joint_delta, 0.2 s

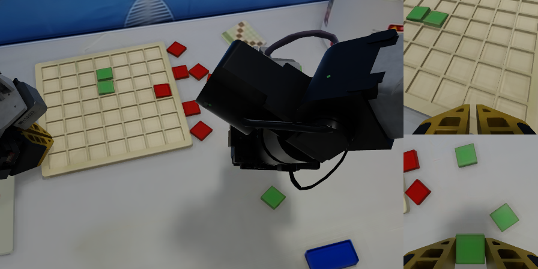R joints 48 82 43 -32 22 59, 238 -59 52, 48 -3 -87, -24 -97 -10, 22. L joints 20 113 59 -37 52 93, 341 218 19, 27 -73 -63, -95 -32 -3, 4. Camera -40 95 546, 53 -15 -84, -27 -96 0

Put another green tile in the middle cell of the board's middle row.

R500651685496485455478 L500502488499468492500
